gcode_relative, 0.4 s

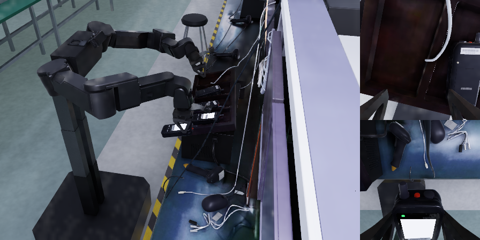R 631 -236 357, 9 0 -100, -2 -100 0, 54. L 625 280 309, 44 9 -89, 33 -94 7, 71. Base. Camera 800 -1208 1143, -15 78 -61, 98 19 0

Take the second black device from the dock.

T1 G91 G1 X0.0 Y0.0 Z0.0 A0.0 B0.0 C0.0 S12.6
T2 G91 G1 X0.0 Y0.0 Z0.0 A0.0 B0.0 C0.0 S72.8
M100 (base) -0.1 -19.8 0.0
